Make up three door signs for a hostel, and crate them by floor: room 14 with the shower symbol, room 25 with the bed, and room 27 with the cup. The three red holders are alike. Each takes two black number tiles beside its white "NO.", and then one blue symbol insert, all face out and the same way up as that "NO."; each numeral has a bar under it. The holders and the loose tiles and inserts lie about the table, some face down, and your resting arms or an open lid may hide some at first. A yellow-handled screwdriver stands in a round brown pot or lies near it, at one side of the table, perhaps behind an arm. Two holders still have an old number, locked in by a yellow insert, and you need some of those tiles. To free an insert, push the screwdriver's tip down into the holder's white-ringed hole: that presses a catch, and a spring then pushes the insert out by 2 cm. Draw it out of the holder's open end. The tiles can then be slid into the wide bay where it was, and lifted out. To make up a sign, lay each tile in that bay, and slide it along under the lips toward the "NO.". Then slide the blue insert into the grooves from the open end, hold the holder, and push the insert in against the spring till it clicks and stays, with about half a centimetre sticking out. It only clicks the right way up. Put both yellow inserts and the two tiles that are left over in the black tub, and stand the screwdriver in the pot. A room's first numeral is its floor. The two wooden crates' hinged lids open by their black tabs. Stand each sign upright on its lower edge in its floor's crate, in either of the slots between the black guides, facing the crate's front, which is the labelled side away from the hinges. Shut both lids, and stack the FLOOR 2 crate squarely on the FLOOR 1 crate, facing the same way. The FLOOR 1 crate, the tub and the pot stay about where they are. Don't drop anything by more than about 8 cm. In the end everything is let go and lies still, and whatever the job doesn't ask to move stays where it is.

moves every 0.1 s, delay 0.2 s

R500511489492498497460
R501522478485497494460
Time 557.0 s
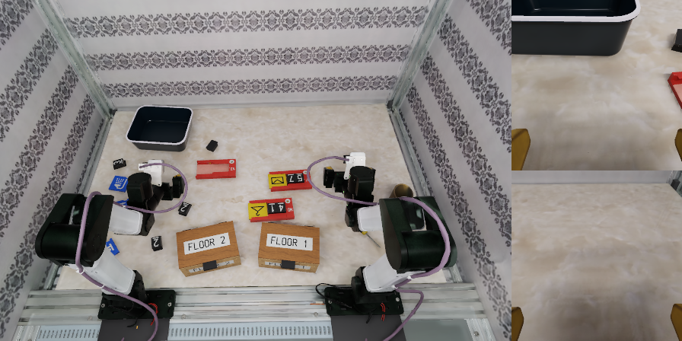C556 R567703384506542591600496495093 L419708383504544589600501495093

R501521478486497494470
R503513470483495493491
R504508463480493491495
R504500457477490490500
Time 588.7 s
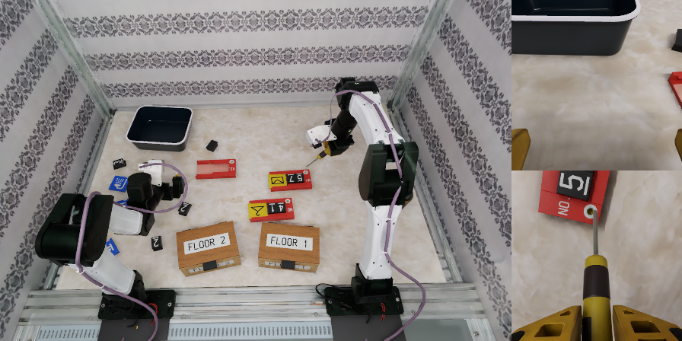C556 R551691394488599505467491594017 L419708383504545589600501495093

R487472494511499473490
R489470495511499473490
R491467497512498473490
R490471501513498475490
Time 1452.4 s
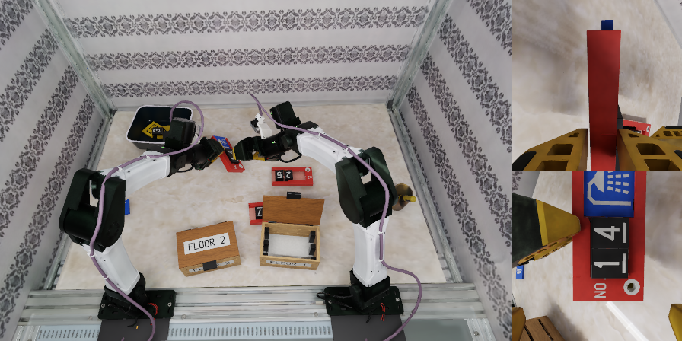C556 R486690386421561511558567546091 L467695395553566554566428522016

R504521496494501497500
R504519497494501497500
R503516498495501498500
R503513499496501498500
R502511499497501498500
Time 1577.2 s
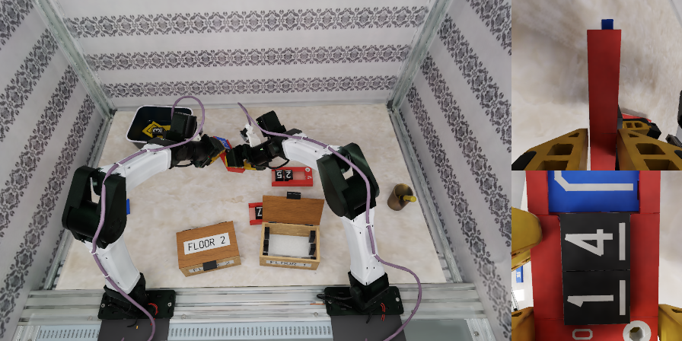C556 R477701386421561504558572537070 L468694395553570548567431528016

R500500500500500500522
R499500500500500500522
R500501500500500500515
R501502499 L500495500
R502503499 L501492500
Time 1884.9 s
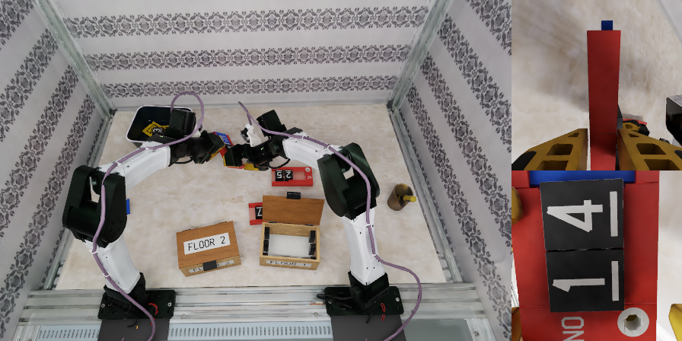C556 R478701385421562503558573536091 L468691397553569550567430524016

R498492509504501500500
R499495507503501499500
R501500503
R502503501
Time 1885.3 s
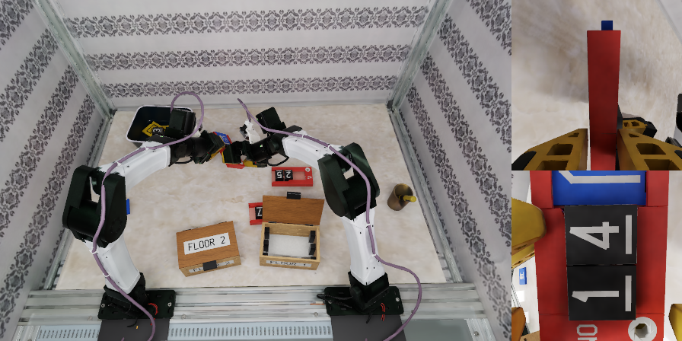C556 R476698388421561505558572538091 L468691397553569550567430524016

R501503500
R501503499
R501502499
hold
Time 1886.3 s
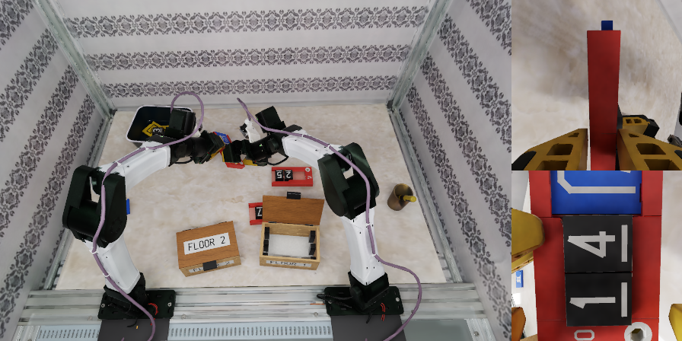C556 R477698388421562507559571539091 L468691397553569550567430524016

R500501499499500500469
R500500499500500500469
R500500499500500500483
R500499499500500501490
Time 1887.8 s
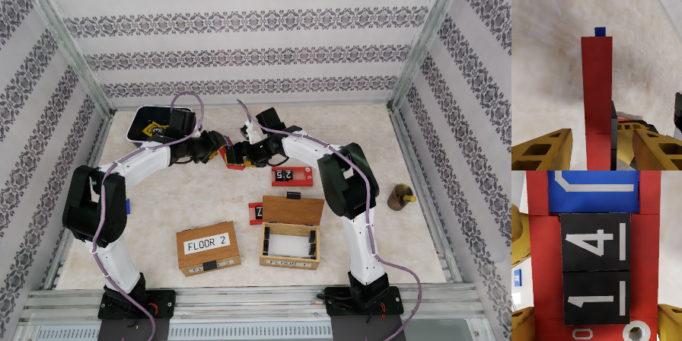C556 R477699387422562506560571537070 L468691397553569550567430524037

R498496501 L487495487497501501500
R499496501 L480486481497501501500
R499496501 L477479477
R499497500 L476478479498501501500
R500497500 L481486483
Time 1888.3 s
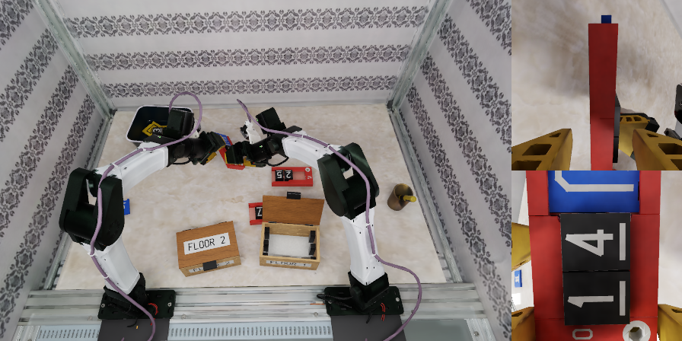C556 R477699388422562506559571538070 L466689394553569549567431525037

R500497500 L485493486498501501507
R500497500 L487495488498500501507
R500497500 L487493491500499501500
R500497500 L491495494
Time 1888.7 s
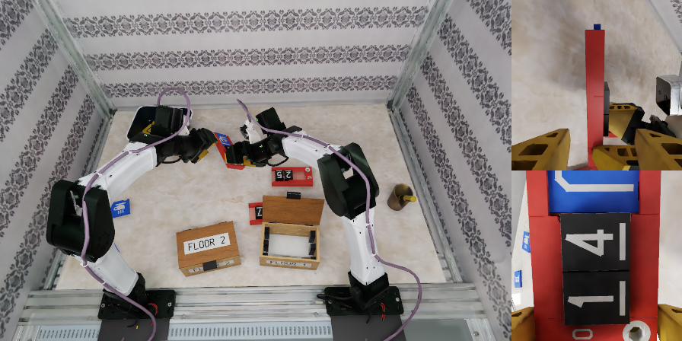C556 R477699388422562507559571538070 L461683392552569551567430525041

R500497500 L496501497
R500497500 L498507498499501501500
R500497500 L500509500
R500497500 L501510502
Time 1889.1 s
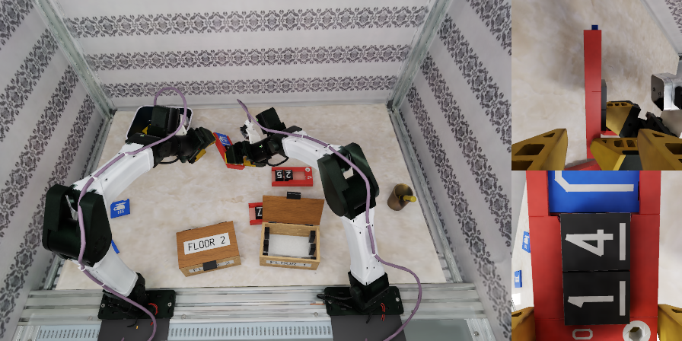C556 R477699388422562507559571538070 L461681391552568552567430525043

R500498500 L500510503
R500498500 L500510503
R500498500 L500510502
R500498500 L500511502
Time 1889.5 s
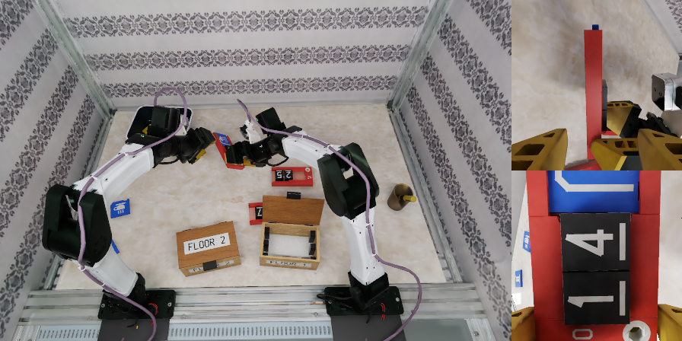C556 R477699388422562506559571538070 L461681391552568552567430525043

L499511502
R500498500 L499510501
R500498500 L499508500
L499503500
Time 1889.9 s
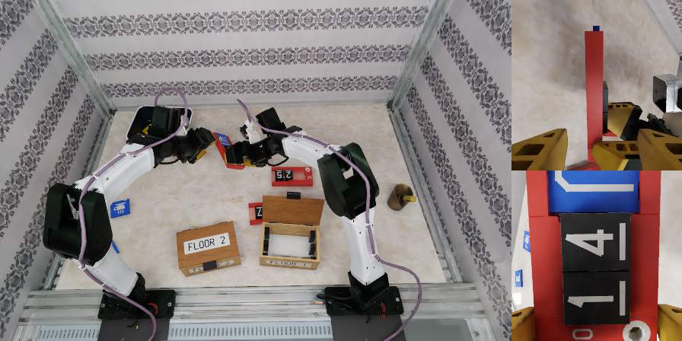C556 R477699388421562506559571538070 L461682391552568551567430525043

hold
hold
hold
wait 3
L505504505
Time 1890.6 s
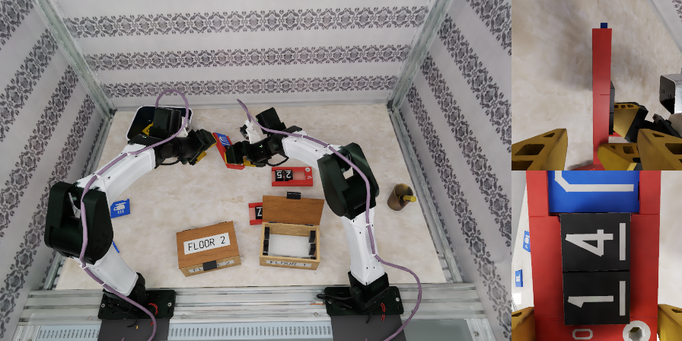C556 R477699388421562506559571538070 L461683391552569551567430525043

L510508510500501499500
L513512512
L514509512
L514502511
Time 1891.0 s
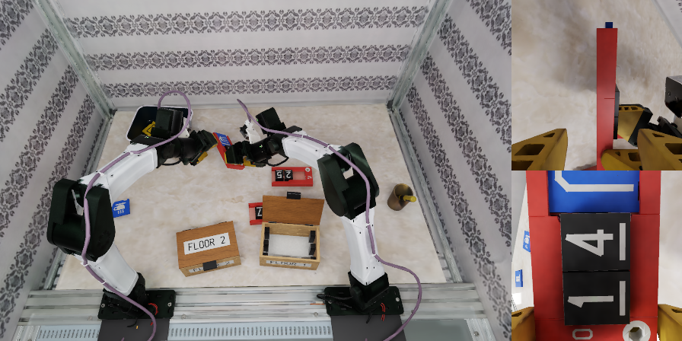C556 R477699388421562506559571538070 L462687392552570550568431526043

L512497511502500498500
L509494510
L508495510
L508493510502499498500
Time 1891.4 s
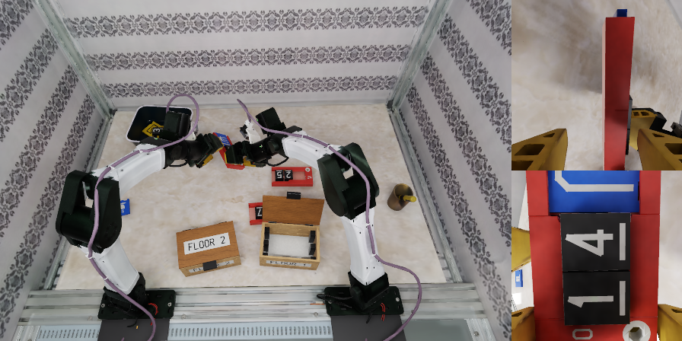C556 R477699388421562506559571538070 L465692393553570547569432525043

L509492510502499498500
L510494510
R499498499 L511495510
R499498498 L510494509
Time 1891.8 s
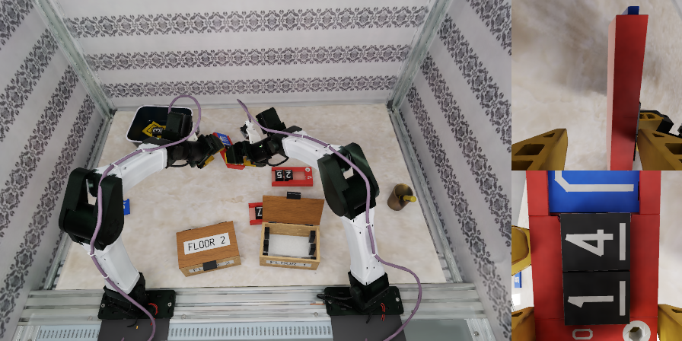C556 R477699388422562507560571538070 L465693394553571547569432526043

R497497497 L509494508
R497497497 L508493507
R497497497 L508493507
R497497497 L508493507
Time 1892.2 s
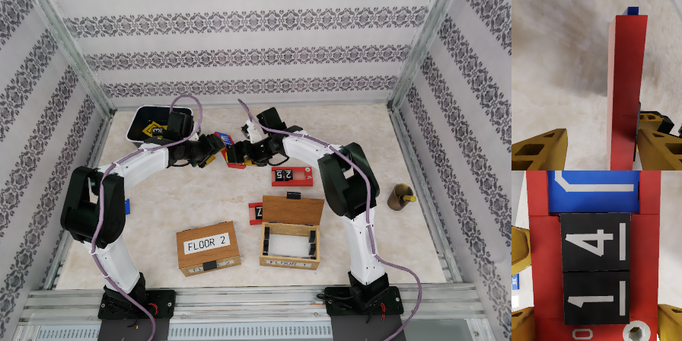C556 R478700389422563508561570537070 L466694395553571547569432525043

R497497497 L508493507
R496497496 L507493506
R495497495 L505493504
R496498497 L501495502
R505502506501502498490 L496496501
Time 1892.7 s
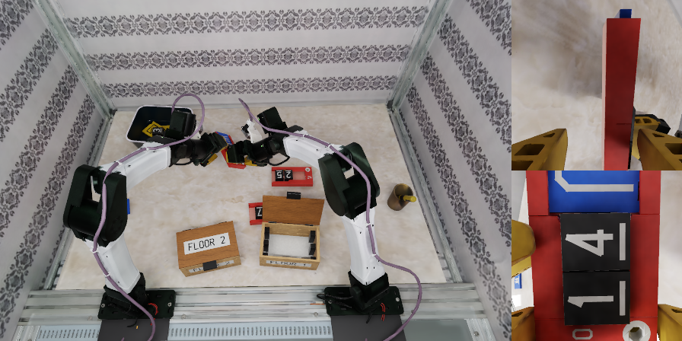C556 R477699387421561506558572538070 L468693396554570547568431525043

R511505512501505497490 L495497501
R510505512501505497490 L495497501
R509505511501505497490 L496497500
R507505509501504497490 L497497499
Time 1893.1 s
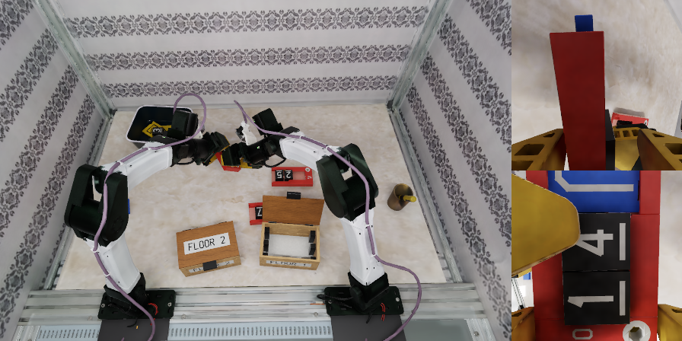C556 R474697385420560502555573540070 L469693396554569548567430525043

R504505506500503497490 L498497499
R501504503 L498497499
R500503501 L498498499
R500502500 L498498499
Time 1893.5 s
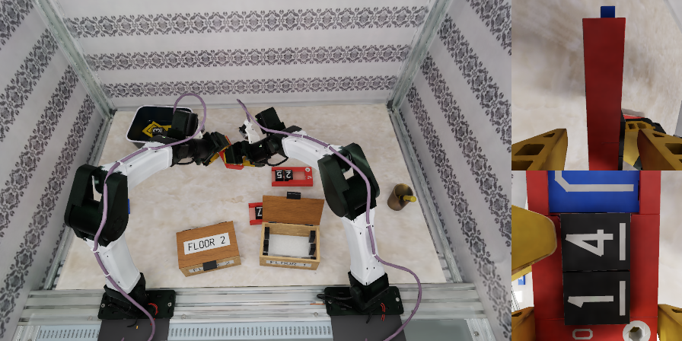C556 R476698387421561506558571539070 L469693396554569548567430525043

L498498499
L498498499
L499498499
L499498499
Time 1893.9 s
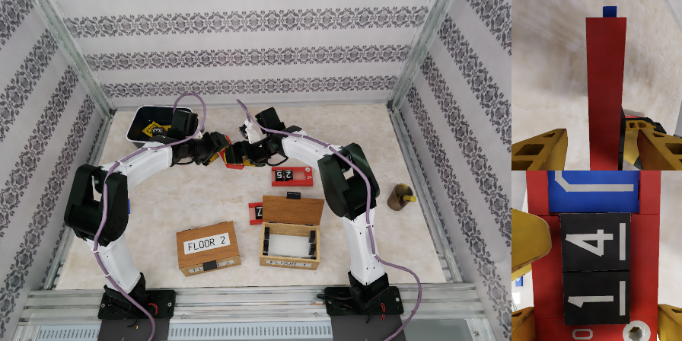C556 R477698387422562506559571539070 L469693396554569548567430525043

L500498498
R499502499 L500498498
R500503499
R500502500 L500501499
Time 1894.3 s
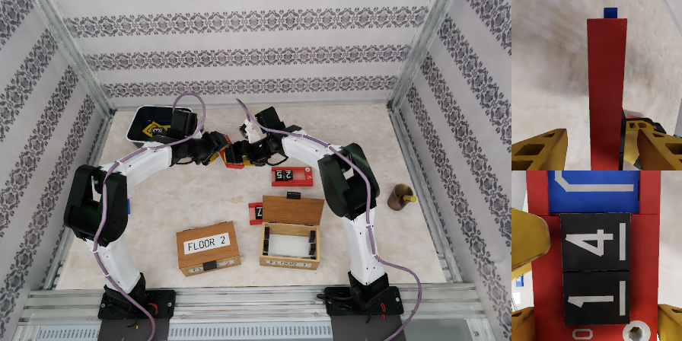C556 R477698387422562506559571539070 L469692396554569548567430524043

R500503500 L500503499
R499503500 L500503499
R499503500 L500502499
R500503500 L500502500
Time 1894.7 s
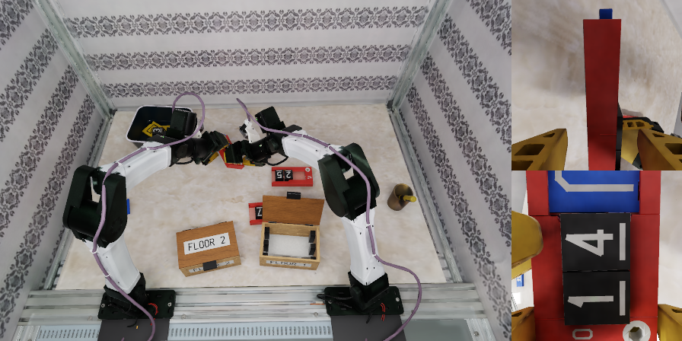C556 R477698387422562506559571538070 L469692396554569548567430524043

R500503500 L497501500
R500503500 L494500501
R499503499 L494500501499499500500
R500503499 L495498502
R500503500 L497495502
R500503500 L498495502
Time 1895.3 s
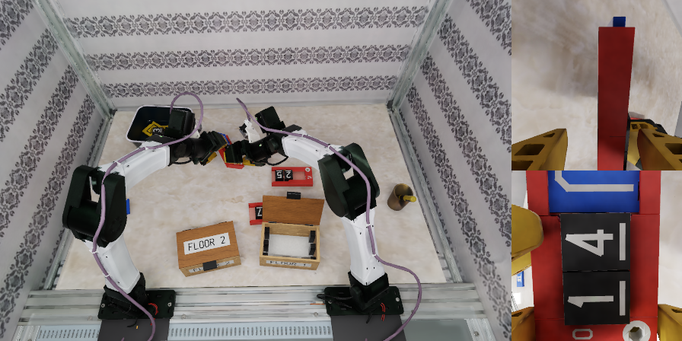C556 R477698388422562506559571538070 L467692396553570548567431526043

R500503500 L499494503
R500503500 L500494503
R500503500 L501494503
R499503499 L501494503
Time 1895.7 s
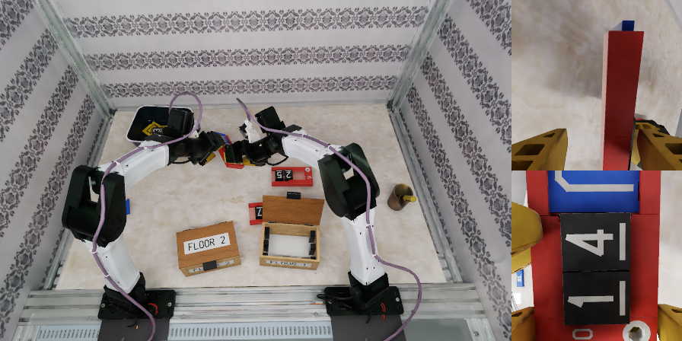C556 R477698387422562506559571538070 L466692396552571548567431528043

R500502499 L501494503
L501496502
L501498501
hold
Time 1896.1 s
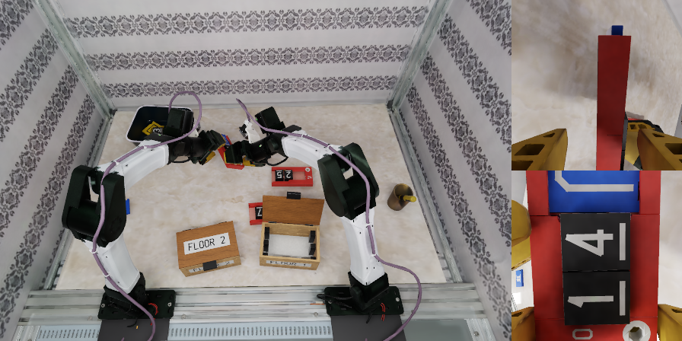C556 R477698387422562506559571538070 L466691397553570548567431527043

hold
L501499500501501500465
L501499500501500500465
L501499500501500500482
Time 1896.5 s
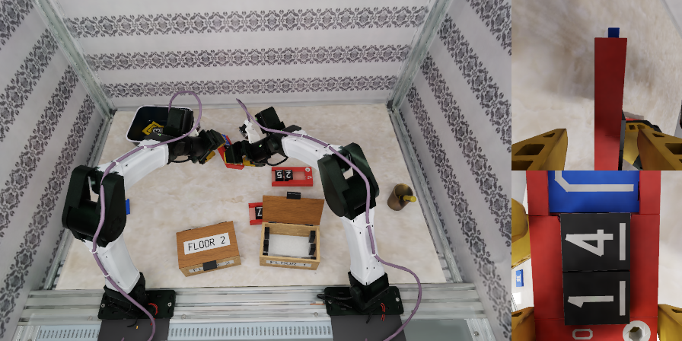C556 R477698387422562506559571538070 L466691397553570548567431526026

L499500500500500500493
L499500500500500500493
L500500500500500500493
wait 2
R500500500501500501522
R500500500501500501522
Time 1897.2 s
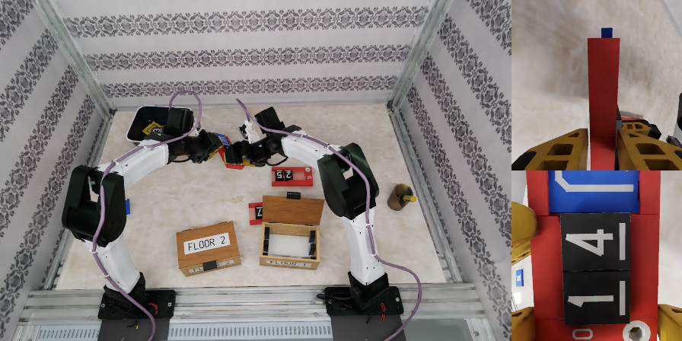C556 R476698387422562506559571538070 L466691397553570548567431526016

R500500499500500500515
R502503497
R502504497 L500499502
R502504497 L500498502
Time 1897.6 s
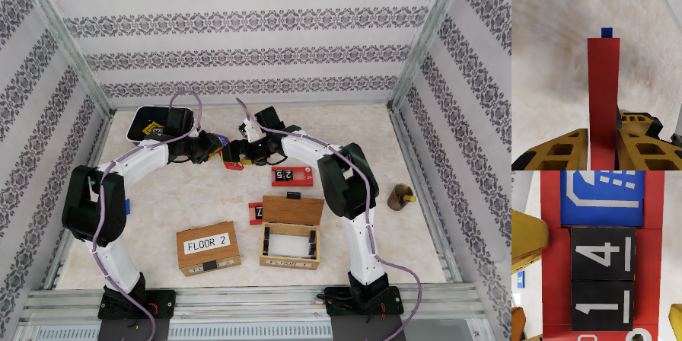C556 R476698388421561507558571540091 L466691396553570547567431527016

R511500494497499498500 L500499502
R519497491496499497500 L500499502
R528489491496499498500 L501499501
R532480492497499498500 L501499501
R530471493 L501499501
R526473494
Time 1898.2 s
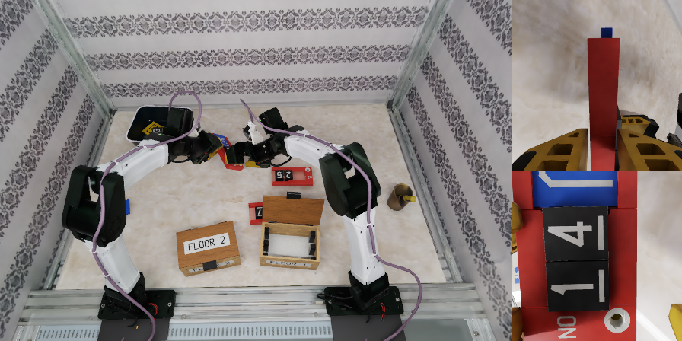C556 R481699387422562504559572537091 L466691396553570548567431527016

R519476494500501500500
R513478493500501500500
R510481494
R504485494
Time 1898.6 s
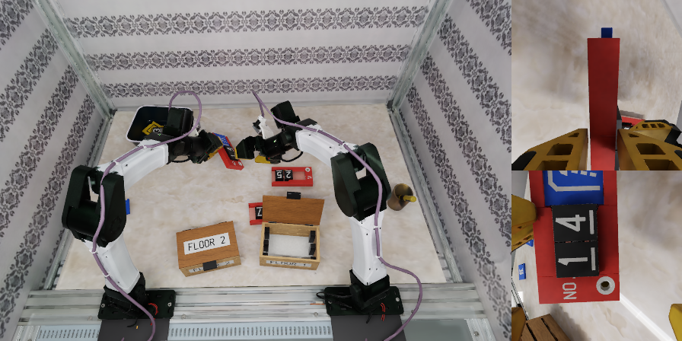C556 R487694387422562505560572536091 L466691397553570548567431526016

R501489495
R497492494
R495493494
R494495495
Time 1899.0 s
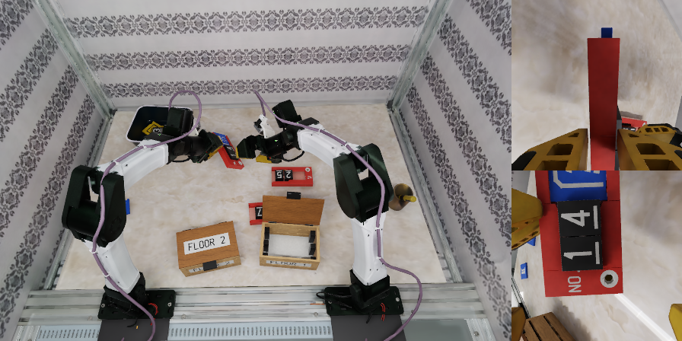C556 R488693387422562506560572536091 L466691397553569548567430526016

R493494496
R494493497
R495493498
R497493500
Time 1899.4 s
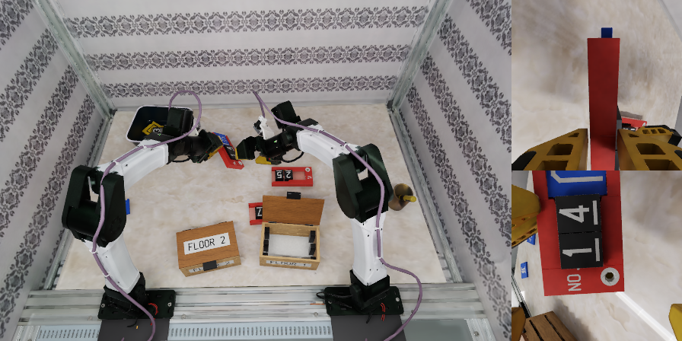C556 R487693386422563505560572535091 L466691397553569548567431526016

R497493500
R497493499
R497493500
R498493500
R500494501
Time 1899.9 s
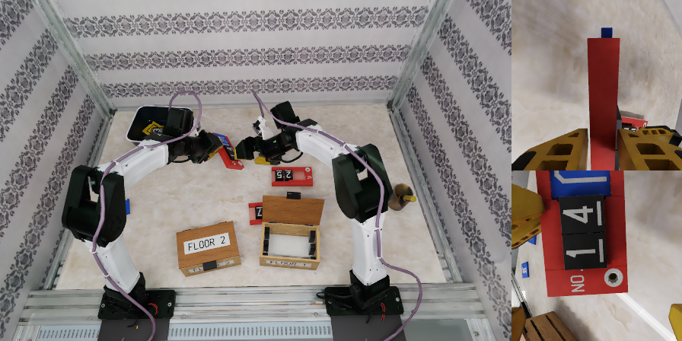C556 R486693386422562504560572535091 L466691397553570548567431526016

R501494502
R501495502
R501498502
hold
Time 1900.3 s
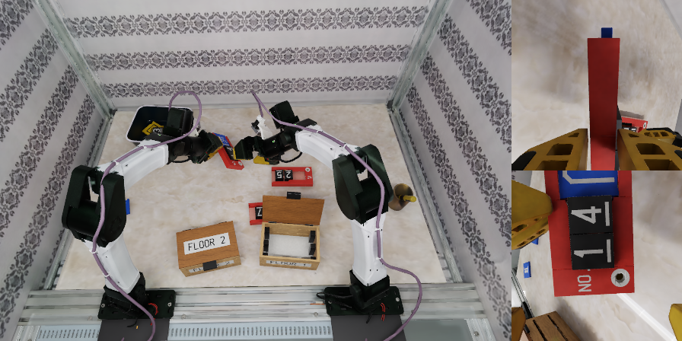C556 R486692386422562505560572535091 L466691397553570548567431526016

hold
hold
R493503503502499501500
R486505506503499502500
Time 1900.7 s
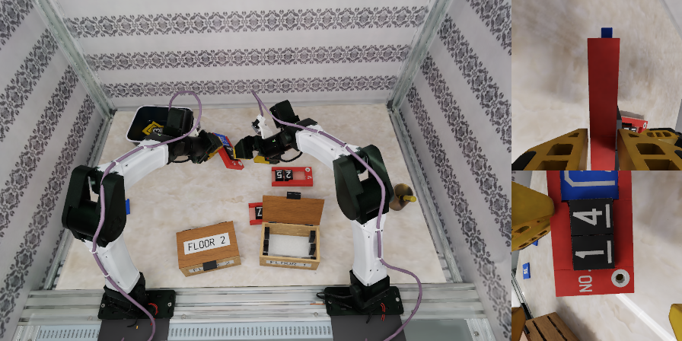C556 R486692386422562506560572535091 L466691397553570548567431526016

R481510506502499502500
R480515505
R482520505
R486524506498499499500
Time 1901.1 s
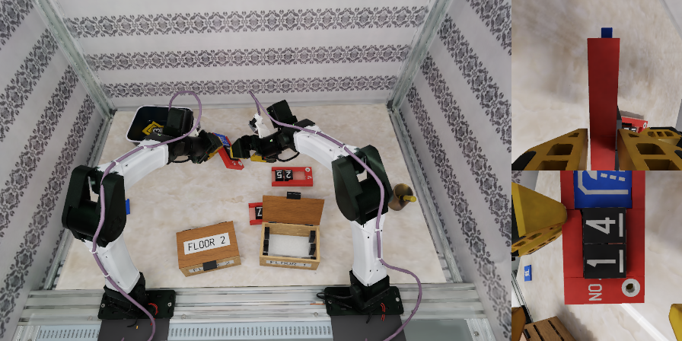C556 R482690386420560507558572539091 L466691397553570548567431526016

R490525506497500498500
R491524506497500498500
R490522506
R489521505
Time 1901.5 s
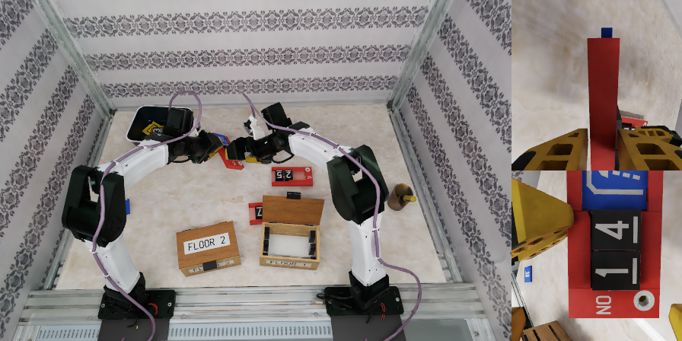C556 R480692386421560507558571539091 L466691397553570548567431526016

R489523505497499499500
R490522505497499499500
R493521506497499499500
R494518505
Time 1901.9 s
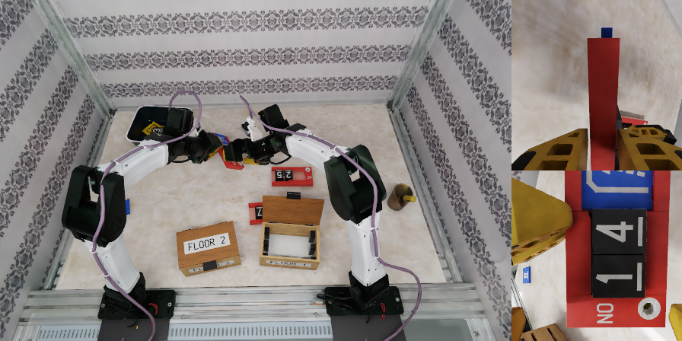C556 R478694386421560507558571540091 L466691397553570548567431526016

R495516505
R495515505
R495516505
R495516505
R496515503
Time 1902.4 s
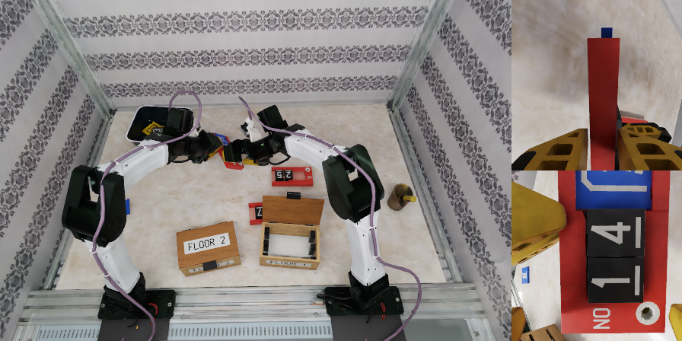C556 R477695386421561506558572539091 L466691397553570548567431526016

R498511500
R499503499
R499498500
R499497500
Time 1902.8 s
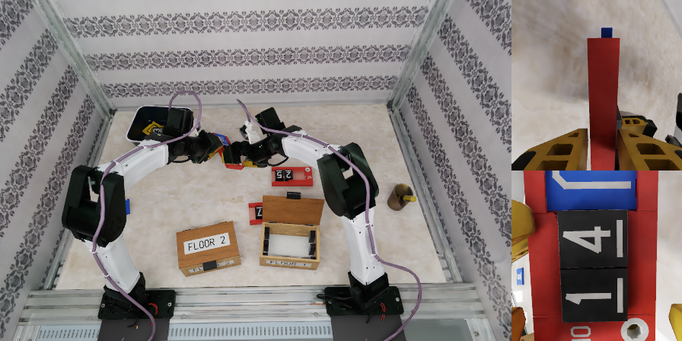C556 R477699387421562505559572538091 L466691397553570548567431526016

R499498500
hold
hold
hold
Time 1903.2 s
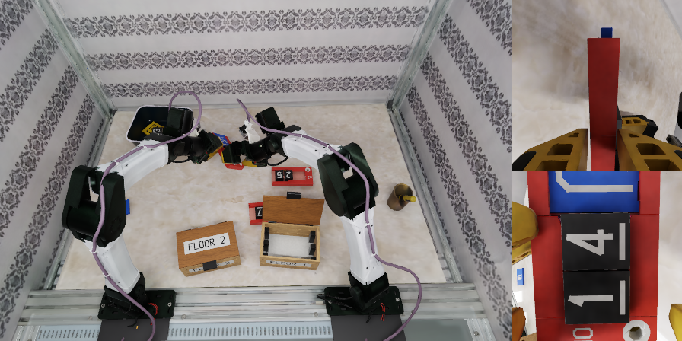C556 R476699387421561505558572538091 L466691397553570548567431526016

R500499499500500500469
R500500499500500500469
R500500499500500500483
R500500499500500500490
R500500499500500500490
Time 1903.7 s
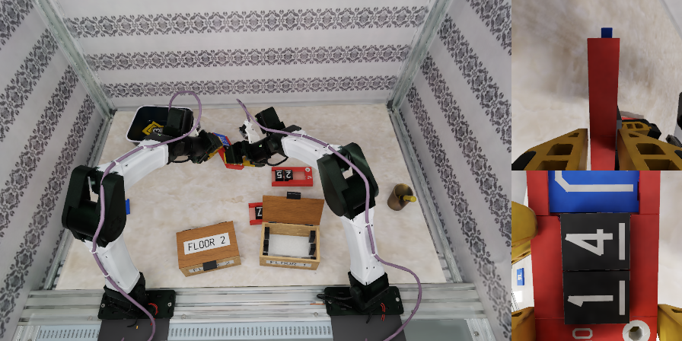C556 R476699387421562505558572538070 L466691397553570548567431526016

R500500499500500500490
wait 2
L500500500500500500522
L500500500500500500522
L500500500500500500515
L500505499
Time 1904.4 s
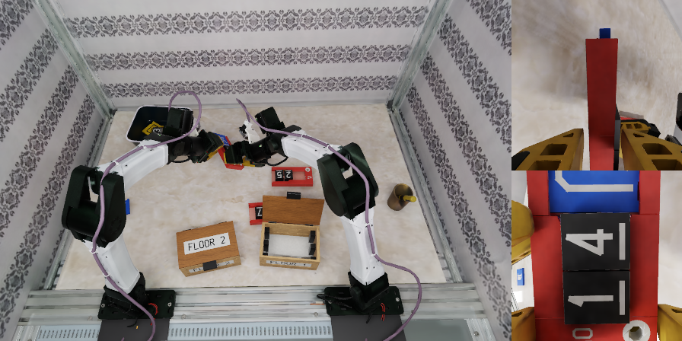C556 R476699387421562505558572538070 L466690397553569549567430525029

L499507499
L499507499
L495504492496500502500
L490501485495501502500
L484493480495501502500
R501498501 L480485478496500502500
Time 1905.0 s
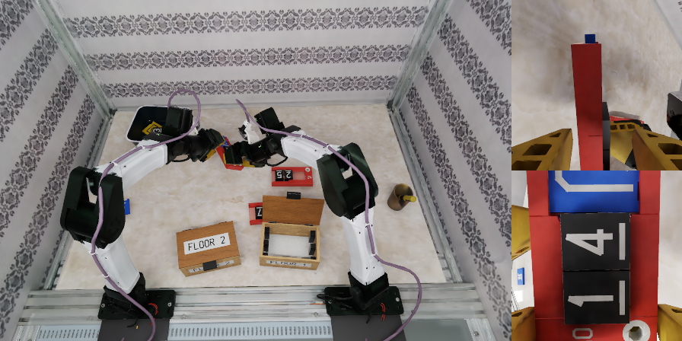C556 R476699387421562505558572538070 L466689397554568550567430525036

R501498501 L480482479497500501500
R501498501 L485488481497501501500
R501498501 L488495482498501501508
R501498501 L490500484498500502508
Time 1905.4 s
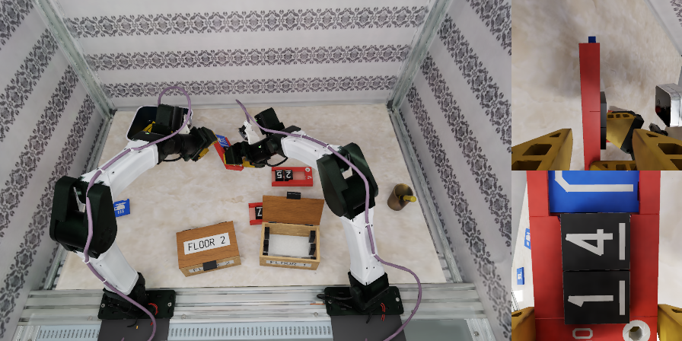C556 R476699387421562504559572538070 L461681393552568552566430526036

R501498501 L492501487
R501498501 L496503492
R500498501 L499507496
L501511497497501501500
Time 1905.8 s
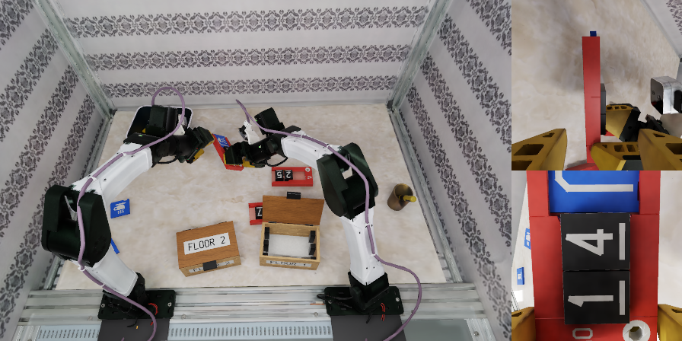C556 R476699387421562504559572538070 L459680391552568552566430525044

L503513498497501501500
L504514499497501501500
L504514499498501501500
L503514500
L503513500497501501500
L503512500497501501500
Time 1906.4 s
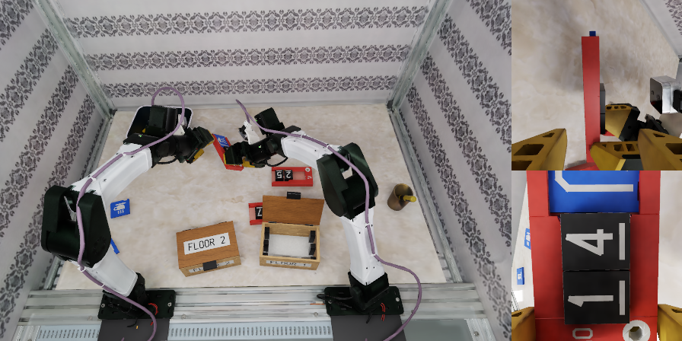C556 R476699387421562504559572538070 L459681390552568552566430525044

L503511500
L503511500
L502510500
L502508500
L501504500
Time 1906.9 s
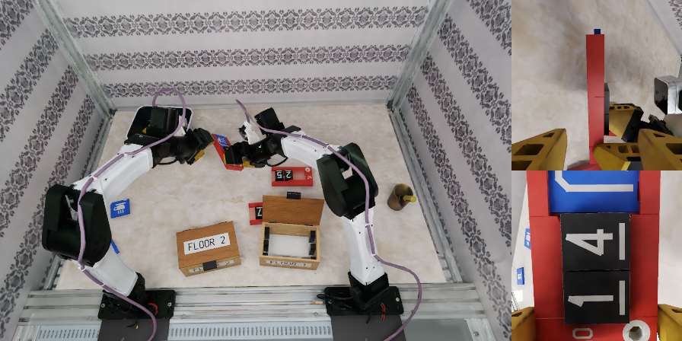C556 R476699387421562504559572538070 L459682390552569551567430526044

hold
hold
hold
L506503504501501499500
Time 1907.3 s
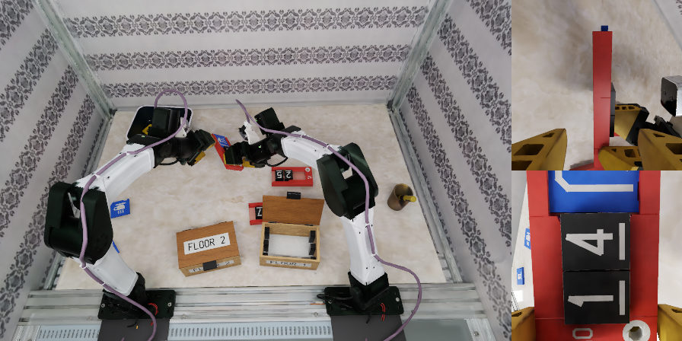C556 R476699387421562504559572538070 L460684391551570550567431527044

L511506508
L514511511501501498500
L513510511
L510506511501500497500
L508502510
L506499509
